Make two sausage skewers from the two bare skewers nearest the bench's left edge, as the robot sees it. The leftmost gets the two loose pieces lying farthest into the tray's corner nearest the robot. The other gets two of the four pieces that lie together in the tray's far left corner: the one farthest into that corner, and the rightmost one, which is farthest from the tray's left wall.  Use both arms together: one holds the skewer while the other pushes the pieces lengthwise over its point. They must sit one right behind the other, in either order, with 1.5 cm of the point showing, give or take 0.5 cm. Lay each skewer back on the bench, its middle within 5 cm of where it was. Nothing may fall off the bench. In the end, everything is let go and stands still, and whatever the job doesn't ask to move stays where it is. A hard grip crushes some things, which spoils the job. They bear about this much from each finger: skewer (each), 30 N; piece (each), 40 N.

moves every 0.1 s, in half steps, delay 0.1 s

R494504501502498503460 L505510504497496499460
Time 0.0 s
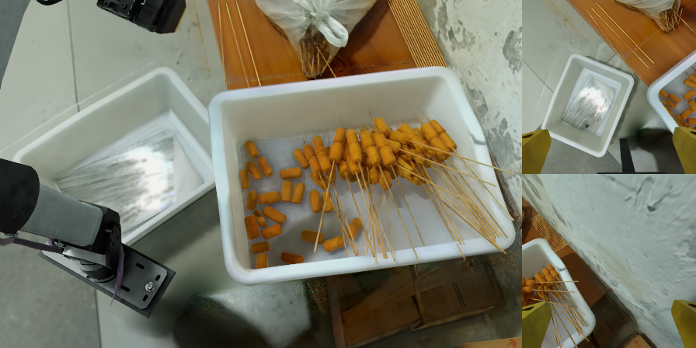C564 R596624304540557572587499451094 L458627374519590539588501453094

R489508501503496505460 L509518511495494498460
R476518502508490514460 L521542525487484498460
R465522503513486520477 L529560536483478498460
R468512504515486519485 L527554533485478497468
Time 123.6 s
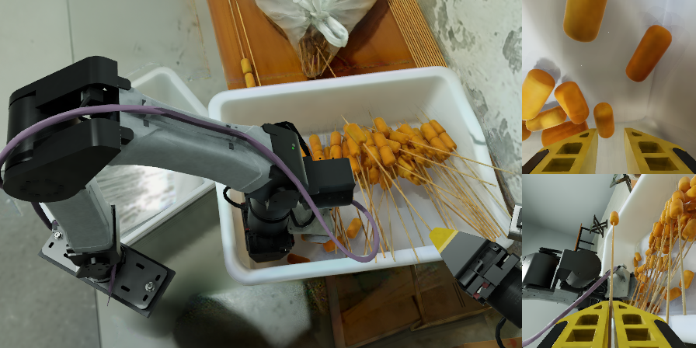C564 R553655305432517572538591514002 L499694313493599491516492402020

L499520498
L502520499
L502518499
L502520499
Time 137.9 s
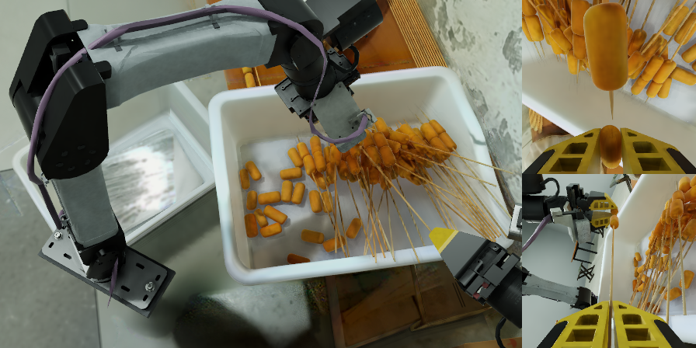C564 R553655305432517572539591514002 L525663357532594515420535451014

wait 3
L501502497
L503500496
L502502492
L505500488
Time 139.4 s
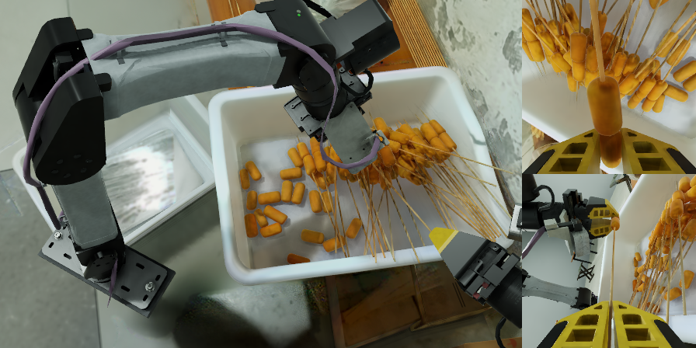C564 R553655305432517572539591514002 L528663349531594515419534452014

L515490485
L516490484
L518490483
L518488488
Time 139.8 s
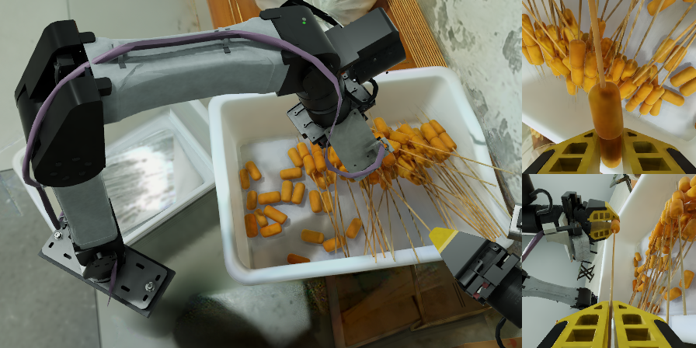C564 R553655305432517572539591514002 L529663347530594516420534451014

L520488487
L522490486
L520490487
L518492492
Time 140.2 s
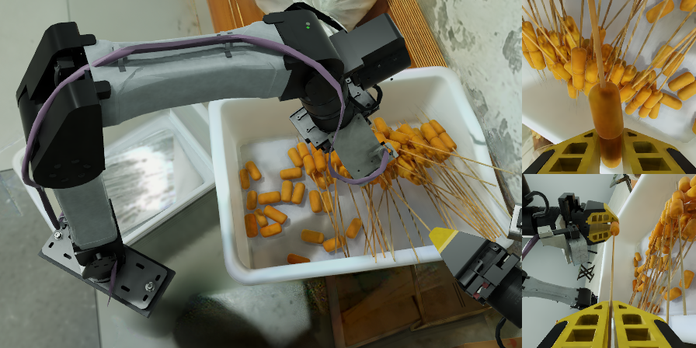C564 R553655305432517572539591514002 L530662345530594516420534451014

L515492498
L514494501
L514494501
L514494501
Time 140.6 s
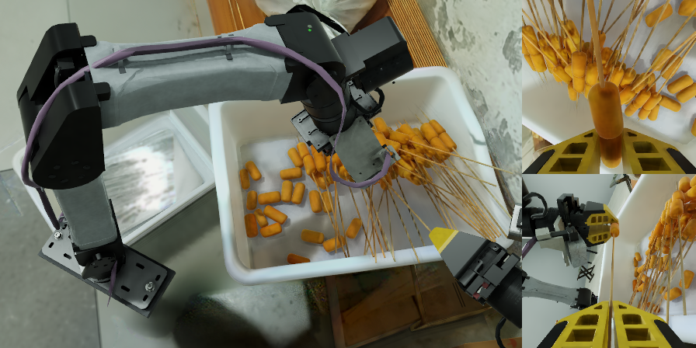C564 R553655305432517572539591514002 L530662344531594516420534451014

L514496501
L511500499
L506508499
L503510498
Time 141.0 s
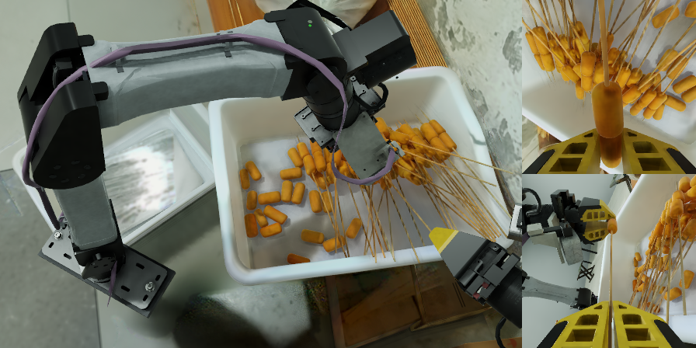C564 R553655305432517572539591514002 L531660345532593516420536452014

L502508499
hold
hold
hold
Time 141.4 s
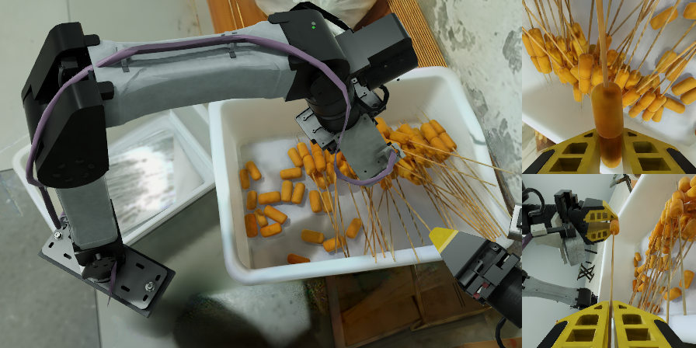C564 R553655305432517572539591514002 L531661344532594515420535451014

R500500500500498500530
R500500500500500500530
R500500500500500500517
hold
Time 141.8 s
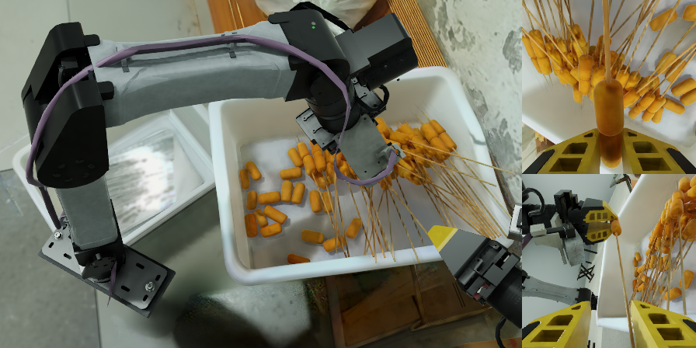C564 R553655305432517572538591514031 L532661344532594515420535451014

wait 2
R504500495 L496500505497500499500
R506500490 L494500510
R513498474 L486498519489504497500
R520500462 L479496532485504497500
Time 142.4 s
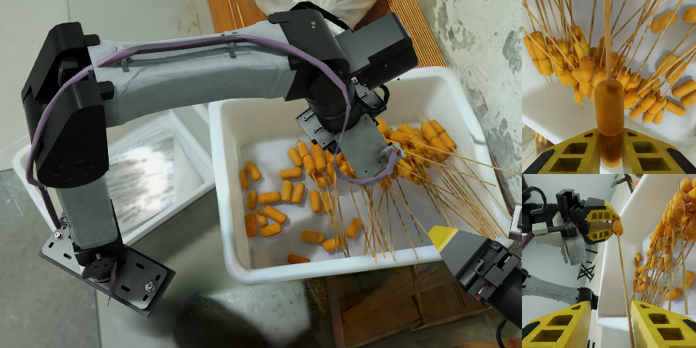C564 R554654304432516572539591516031 L532661344533594514420535451014

R523506451 L470492540481500495500
R518512446490494503500 L468490536478496494500
R509518454489492504500 L469486522478486494500
R502516462489492504500 L468484513479476496500
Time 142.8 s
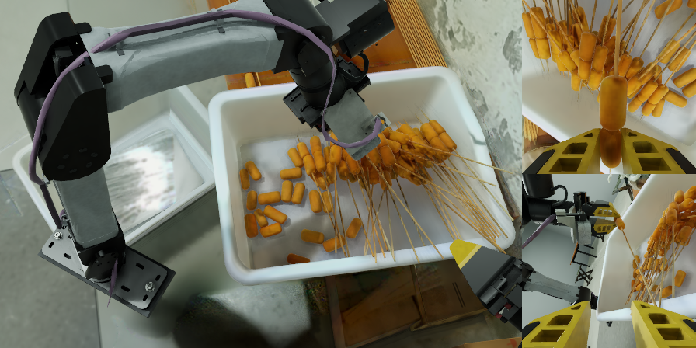C564 R559652299435515574541590517031 L528661352535593507423533445014

R494508473491492505500 L468480504480464497500
R493504483493494504500 L465476503480454497500
R494502490496494505500 L461472504482448496500
R496500493 L457468505484444495500
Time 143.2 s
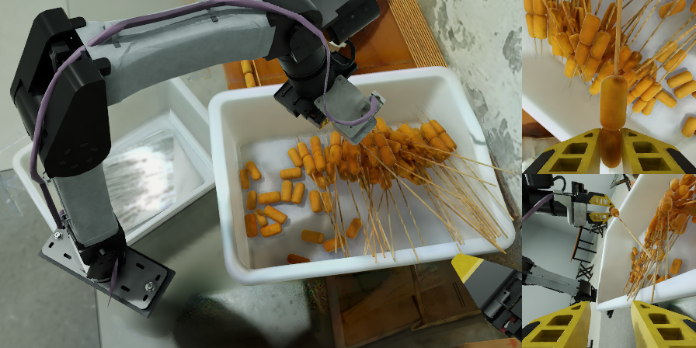C564 R559654296433517572540590516031 L524661355534594505434528430014

R497498495 L453470506484442495500
R498496497 L450476505483440498500
L448482506481440499500
L449484508484440500500
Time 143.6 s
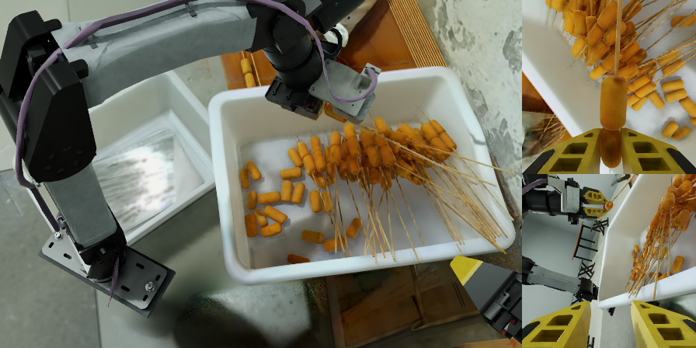C564 R559654295432517571539591516031 L520658356535593507456523413014

L448482509486438499500
L448482509486438499500
L449480510487438498500
L448482513487438498500
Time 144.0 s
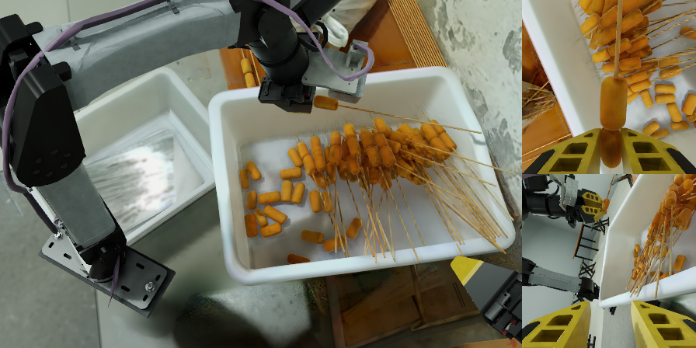C564 R558653295431517571538591516031 L515656358534593509482516403014

L450482512487438498500
L450484512487438498500
L450484514489438497500
L450484514492438498500
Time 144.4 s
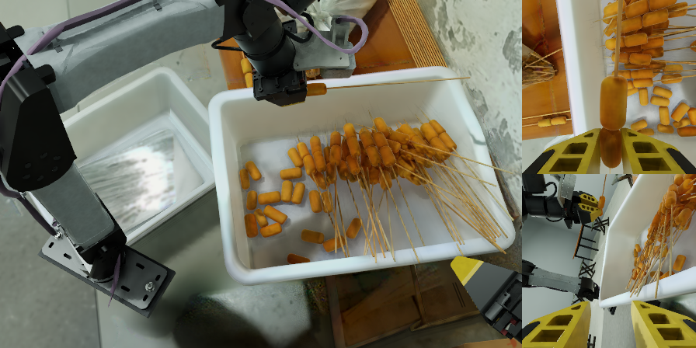C564 R558653295431517571538591516031 L510654360533594513511510401014

L454484516494438497500
L457484517496438497500
L456484520498436497500
L457486522500436496500
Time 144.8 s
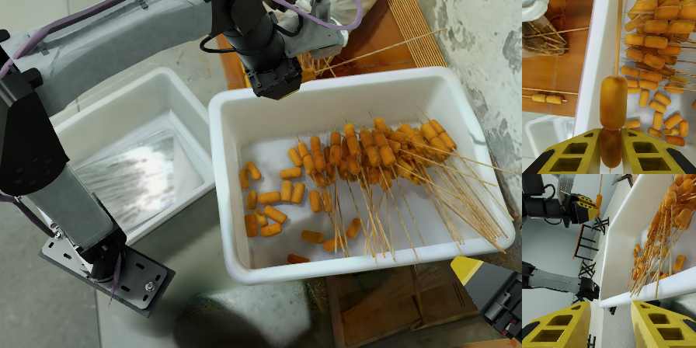C564 R558653295431517571538591516031 L507653363531593518538505408014

L455484523501436493500
L457482526501436493500
L460480527504436491500
L461480529504436491500
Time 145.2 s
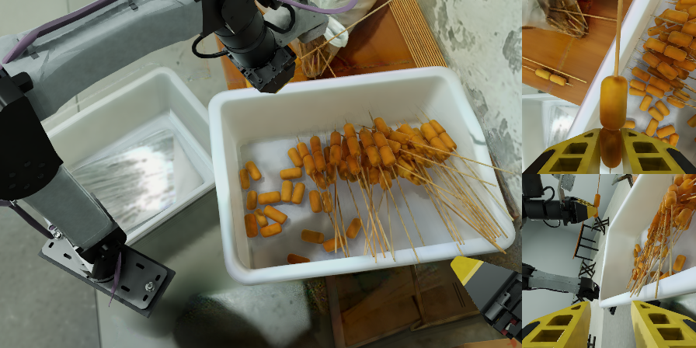C564 R558653295431517571538591516031 L503652365528593523563501422014

L461480529505436488500
L460480531507436487500
L459482534505436488500
L459484534505436488500
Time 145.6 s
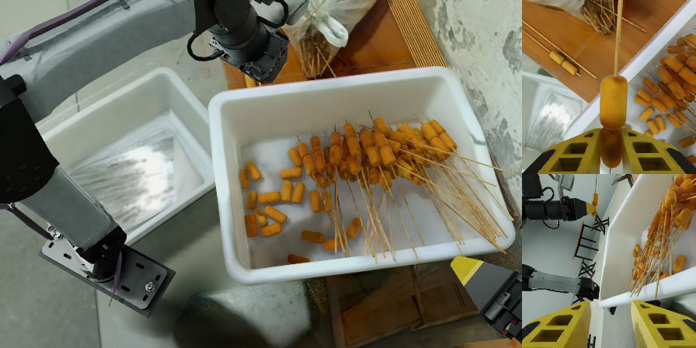C564 R558653295431517571538591516031 L499651368524592530582497443014

L458490539501436490500
L457494542498436492500
L456498545496438493500
L459502546493438495500
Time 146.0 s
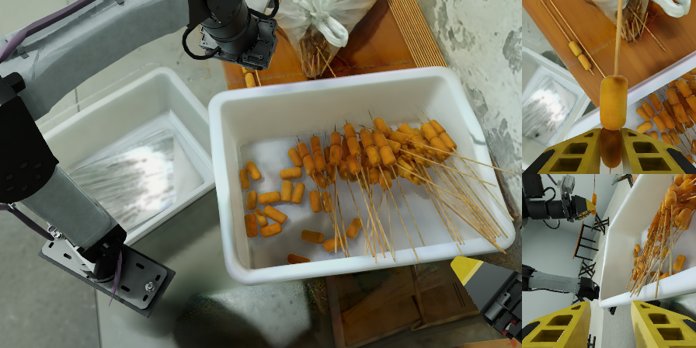C564 R558653295431517571538591516031 L495651373520592534595491469014

L468500534496454497500
L468500529496458500500
L468500525497462502500
L468498529497462502500
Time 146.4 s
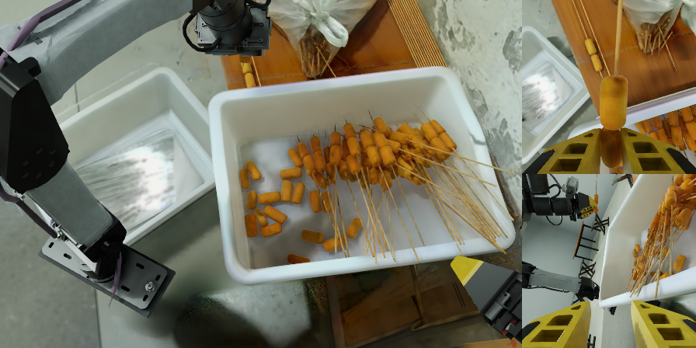C564 R558653295431517571538591516031 L492653378515593533599487491014

L469498522499470503500
L471498518500474504500
L472496516500474504500
L471498518500474504500
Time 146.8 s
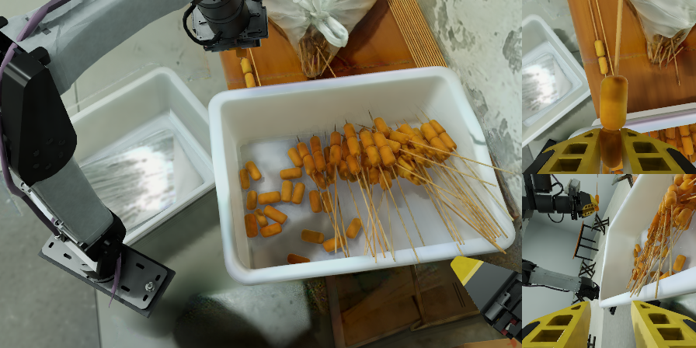C564 R558653295431517571538591516031 L490654381512594532599485506014

L470498521500474504500
L471498518501476506500
L473496517501478506500
L476494514501484506500
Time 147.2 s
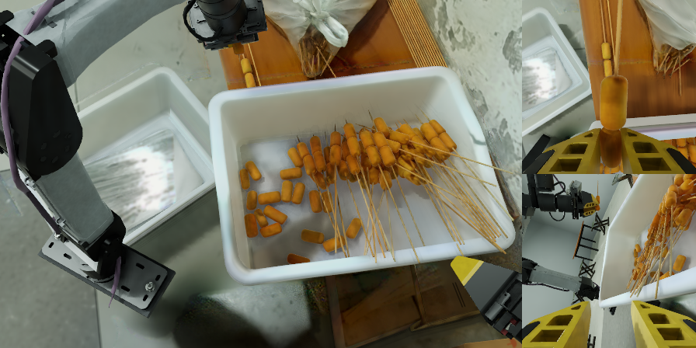C564 R558653295431517571538591516031 L489654383510594531598485515014

L477494508501488506500
L479494507502492508500
L480494504502494508500
L481494506504494507500
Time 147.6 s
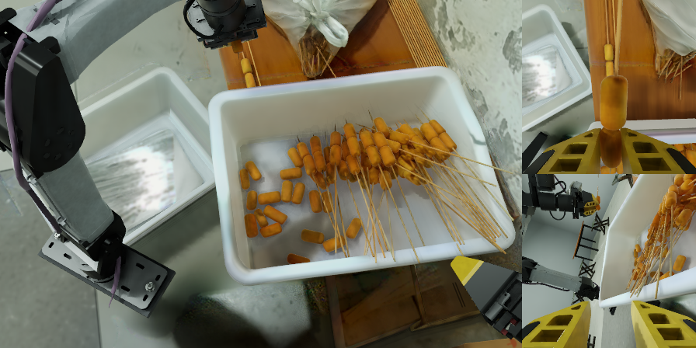C564 R558653295431517571538591516031 L488655383509595531597485519014

L481494506504494507500
L484494504504496507500
L488494502503496505500
L494494501
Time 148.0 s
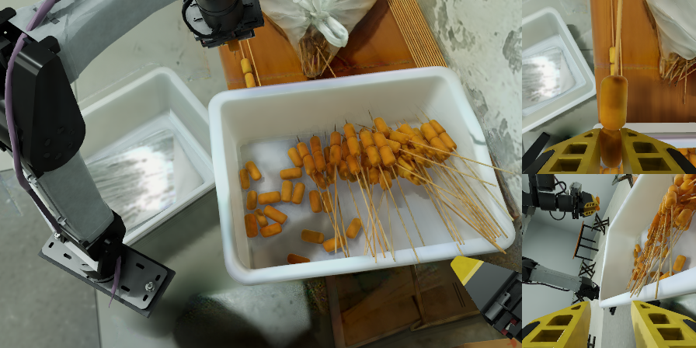C564 R558653295431517571538591516031 L487654384506595532597487521014

L496496500
hold
hold
hold
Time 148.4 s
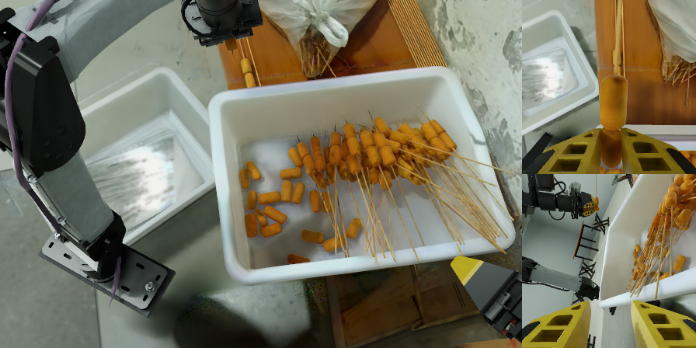C564 R558653295431517571538591516031 L486654384504594533597488522014

L503516501496502497500
L506530503494502494500
L510560506488504491500
L517588506482506487500
L522600506479510487500
L527604508480512484500
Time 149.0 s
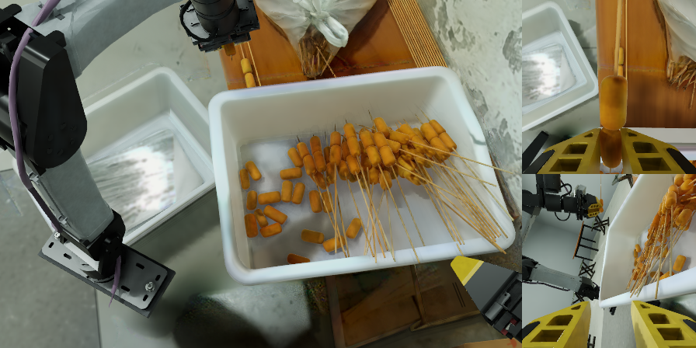C564 R558653295431517571538591516031 L485663385507596527596487524014

L530600509480512481500
L532600508482512480500
L529574507487512484500
L527576503487512484500
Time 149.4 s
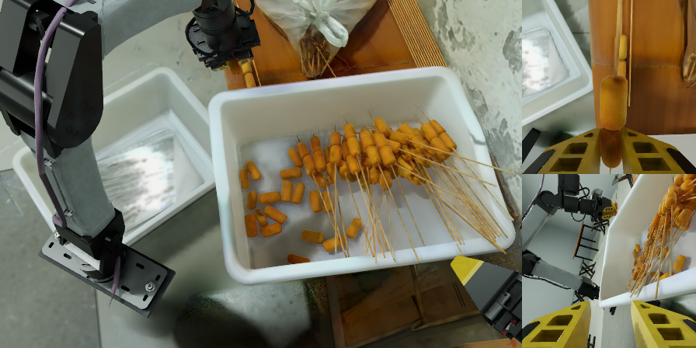C564 R558653295431517571538591516031 L487677387513598517596484524014

L524578503489512483500
L521586500487510484500
L516570496490508490500
L516558496492508490500
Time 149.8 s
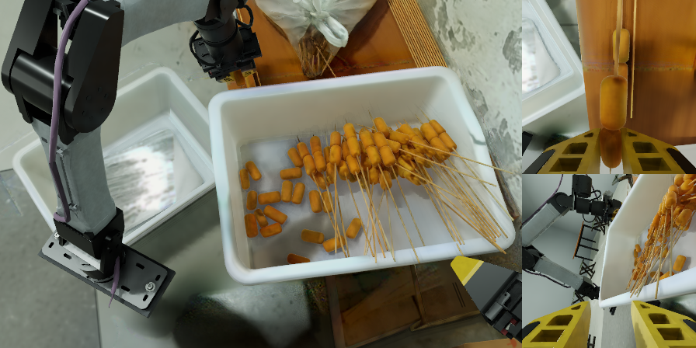C564 R558653295431517571538591516031 L488687388517598512595481523014

L516548496495508491500
L512550493496508493500
L509554491495506496500
L507546487495506496500
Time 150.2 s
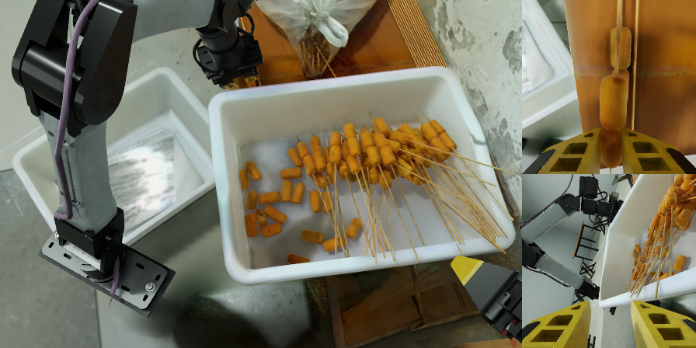C564 R558653295431517571538591516031 L489692389519597512595479522014

L506538490495506496500
L506534490495506496500
L506536490495506496500
L504540486494506497500
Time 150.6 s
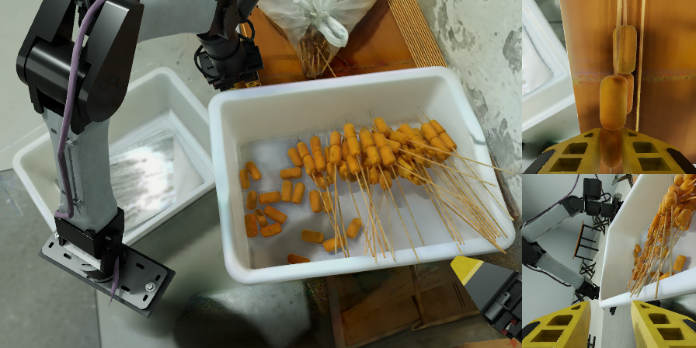C564 R558653295431517571538591516031 L490694389519597513595478522014

L503536485494506497500
L503534485494506497500
L504530486494506497500
L504528486494506497500
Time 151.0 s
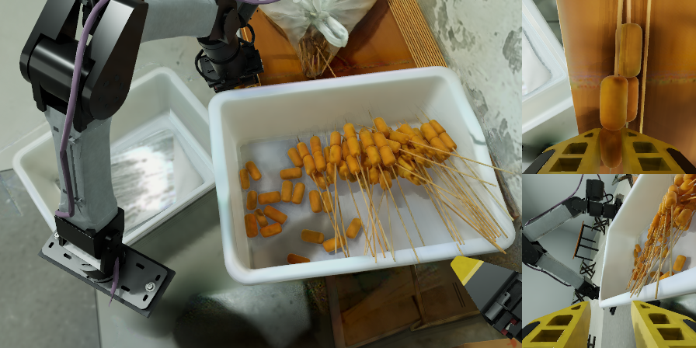C564 R558653295431517571538591516031 L490696389519597513595478522014

L503526485494506497500
L502522483495506498500
L502522483495506498500
L502522483493506499500
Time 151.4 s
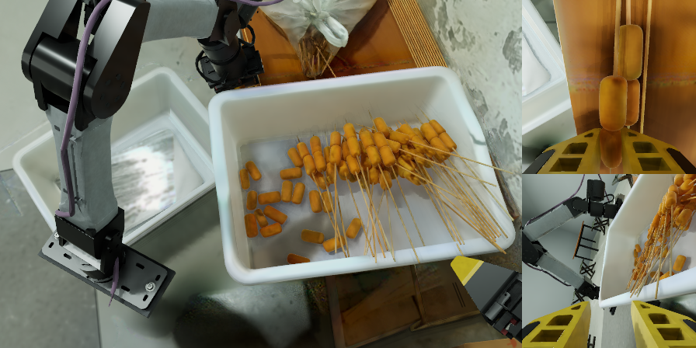C564 R558653295431517571538591516031 L490698389520597513595478521014

L503518485495504498500
L503512489
L503504494
hold
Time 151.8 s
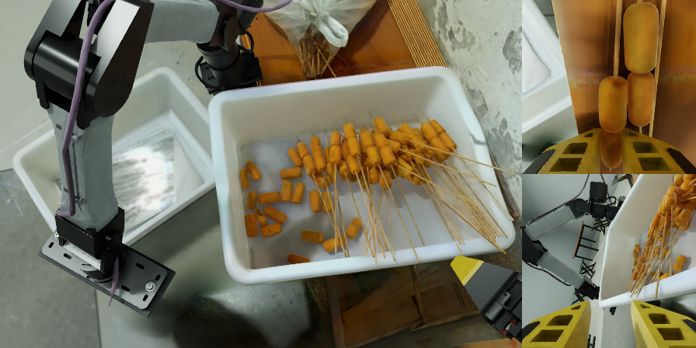C564 R558653295431517571538591516031 L490700388520597510595478521014

hold
hold
hold
L500500500500500500514
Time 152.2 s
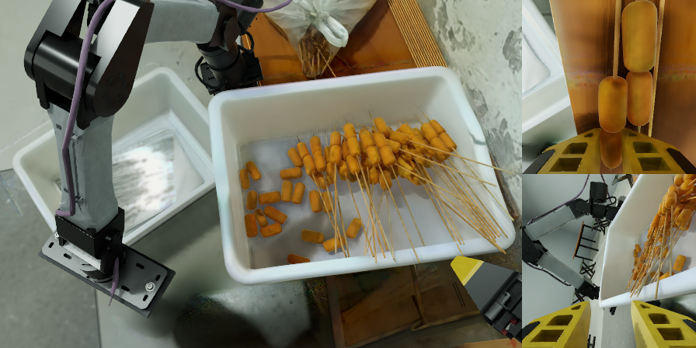C564 R558653295431517571538591516031 L490700388521597510595478521014

L498498501500500500506
L498498501
L500500500
hold
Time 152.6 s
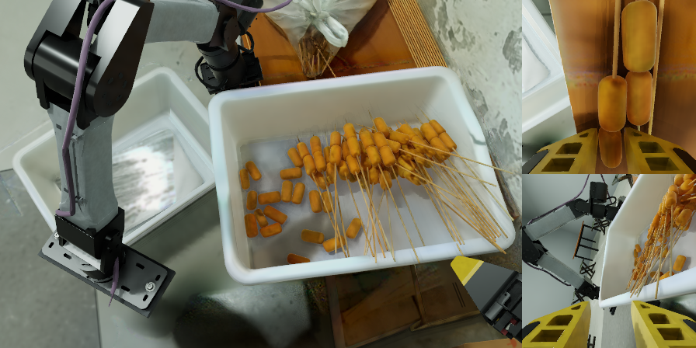C564 R558653295431517571538591516031 L490700388521597510595478520020

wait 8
L500492500
L497486499
L495466498
L494444497
L495406498
L496370505
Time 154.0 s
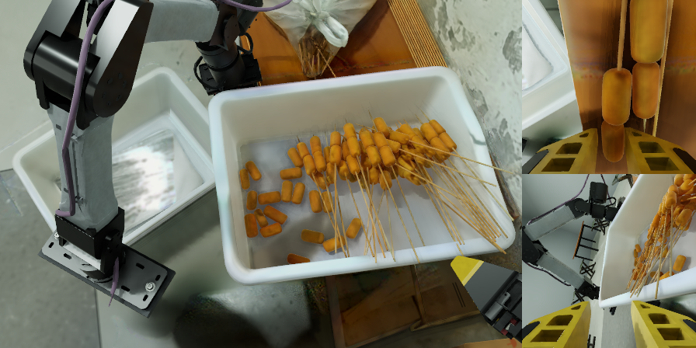C564 R558653295431517571538591516031 L489699386519598507596480521020

L497356506505500497500
L494362501
L488398491
L484430484
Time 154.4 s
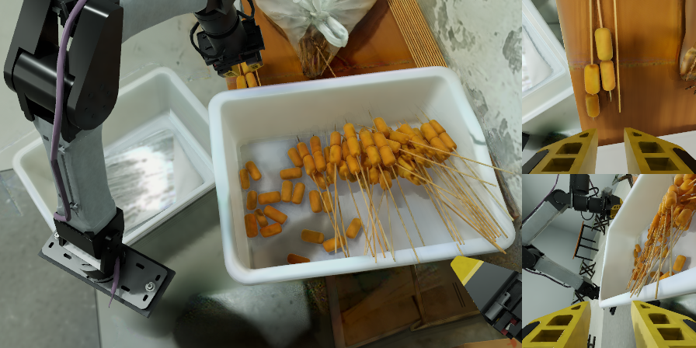C564 R558653295431517571538591516031 L491680389522597512595476519020

L483458482
L487468489
L491470496
L494470501505498497500
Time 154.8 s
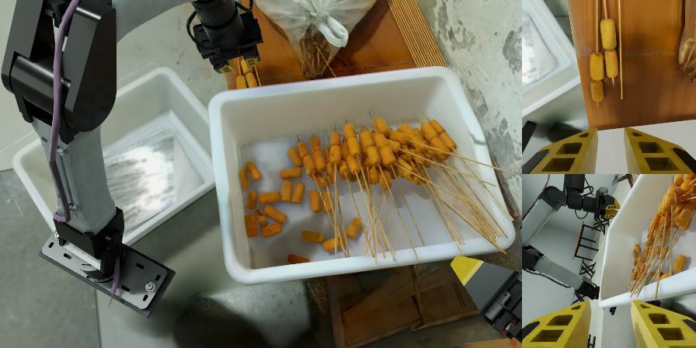C564 R558653295431517571538591516031 L490676387519598507596480520020

L496470505507498496500
L496470505507498496500
L497474504505498497500
L499482503
